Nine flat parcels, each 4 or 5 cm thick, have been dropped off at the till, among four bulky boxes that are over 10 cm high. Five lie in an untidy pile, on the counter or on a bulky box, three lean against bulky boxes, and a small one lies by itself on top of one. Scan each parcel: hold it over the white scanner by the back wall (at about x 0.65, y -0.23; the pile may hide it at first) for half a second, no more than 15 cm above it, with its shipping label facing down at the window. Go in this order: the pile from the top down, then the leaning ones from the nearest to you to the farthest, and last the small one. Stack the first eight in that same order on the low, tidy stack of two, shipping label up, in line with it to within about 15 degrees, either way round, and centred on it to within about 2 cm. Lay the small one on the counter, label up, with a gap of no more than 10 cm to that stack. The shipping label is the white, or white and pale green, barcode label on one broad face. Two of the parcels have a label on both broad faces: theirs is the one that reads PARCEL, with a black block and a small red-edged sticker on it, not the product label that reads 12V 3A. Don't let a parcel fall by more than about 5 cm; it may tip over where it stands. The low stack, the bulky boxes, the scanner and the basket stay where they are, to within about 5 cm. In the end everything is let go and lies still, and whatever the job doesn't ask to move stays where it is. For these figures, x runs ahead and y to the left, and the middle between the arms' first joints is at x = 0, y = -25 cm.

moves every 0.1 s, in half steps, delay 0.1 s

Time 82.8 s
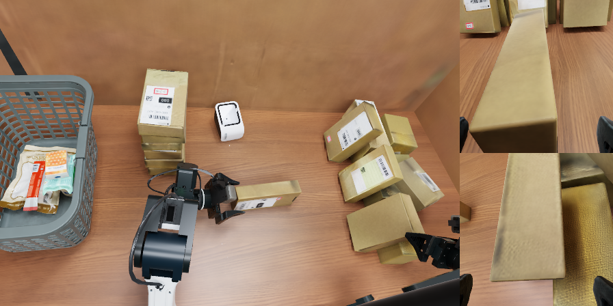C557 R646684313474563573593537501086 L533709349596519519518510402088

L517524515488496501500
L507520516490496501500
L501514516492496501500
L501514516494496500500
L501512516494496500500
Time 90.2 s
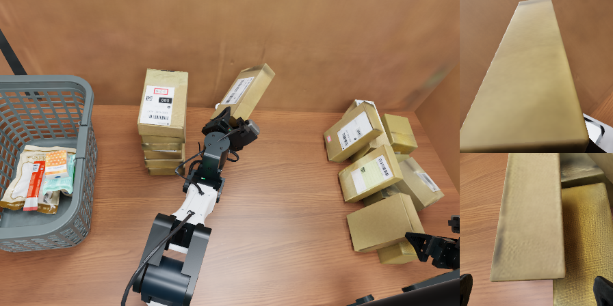C557 R646684313474563573593537501086 L518661388531498595577559476043

L469454486460482379490
L462438492466482378490
L456432493468482376490
L442430496470482376490
L432434500472482376490
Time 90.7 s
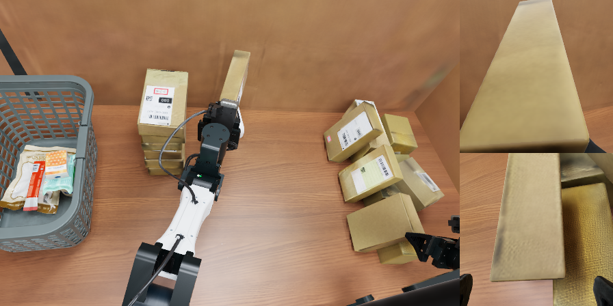C557 R646684313474563573593537501086 L512654384521506598597486480043

L422436499474486376490
L420438497476490376490
L402438494478494378490
L388438493480498380490
L380450490479500386490
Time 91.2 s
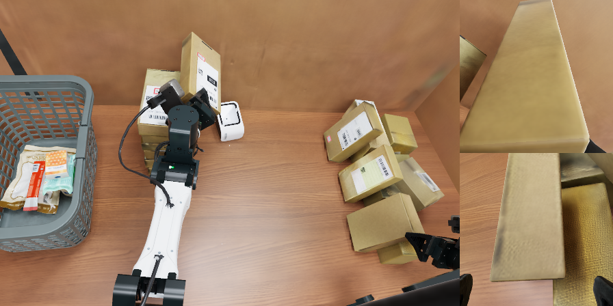C557 R646684313474563573593537501086 L492642382510509599562421501043

L384464490477502392490
L422488493478506410490
L456506497479510426490
L492518505483512453490
L505524510488512473490
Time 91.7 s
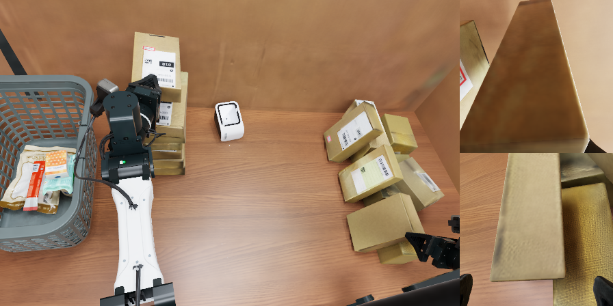C557 R646684313474563573593537501086 L471635378509513599508401512043

L507524514491510485490
L503524516492508493490
L499524516492506495490
L497524518492504497490
L497526516494502498490
